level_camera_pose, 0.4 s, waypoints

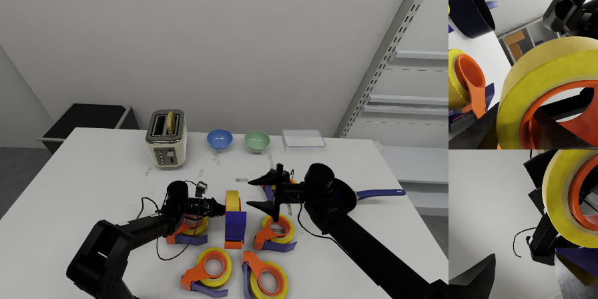R 84 515 329, -100 -4 -3, -1 82 -57, 54. L 31 653 350, 100 4 -8, 1 -92 -40, 26. Camera 802, 1 72 70, 100 -2 0
R521629332400496497499582443054 L508663337600504492501408460026

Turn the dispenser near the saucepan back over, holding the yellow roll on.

R521634335400500502498580440055 L507661338600505492501409459000
